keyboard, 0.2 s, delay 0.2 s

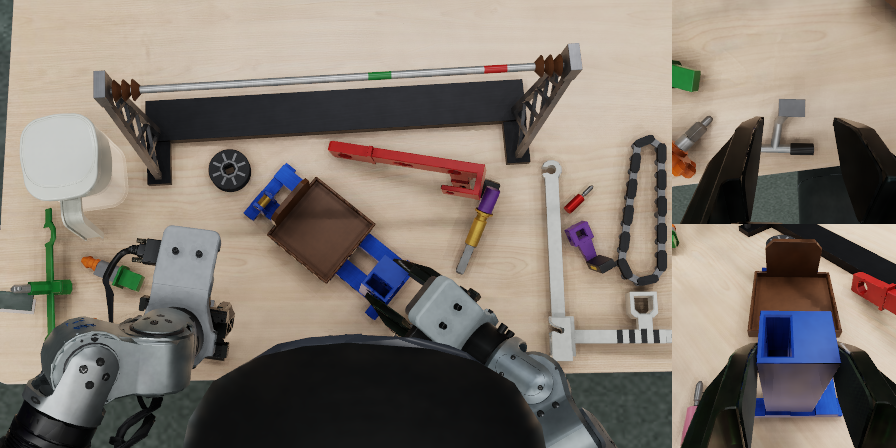R 52 743 78, -70 43 57, 63 0 77, 37. L -131 746 53, 5 96 28, 99 -1 -15, 40. Camera 821, 0 98 18, 100 0 0

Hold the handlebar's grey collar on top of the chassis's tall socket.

R> x37
